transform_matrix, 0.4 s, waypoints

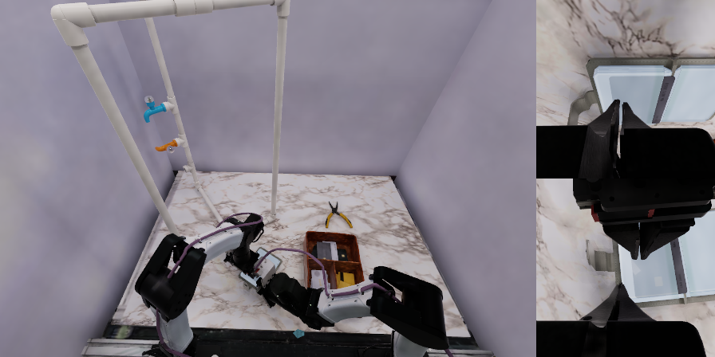R 196 95 30, 53 70 -48, 80 -61 0, 0. L 241 126 24, -1 0 -100, 84 -55 -1, 0. Camera -85 68 834, 71 0 -71, 2 -100 1
right matrix: 0.295 0.796 0.529 0.196 0.384 -0.606 0.697 0.095 0.875 -0.003 -0.484 0.030; gripper: 0.000
left matrix: 0.550 0.835 -0.009 0.241 0.835 -0.550 0.003 0.126 -0.003 -0.009 -1.000 0.024; gripper: 0.000

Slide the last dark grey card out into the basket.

right matrix: 0.330 0.796 0.507 0.189 0.461 -0.604 0.650 0.080 0.824 0.019 -0.566 0.006
left matrix: 0.538 0.842 0.029 0.267 0.843 -0.538 -0.010 0.113 0.007 0.029 -1.000 0.024
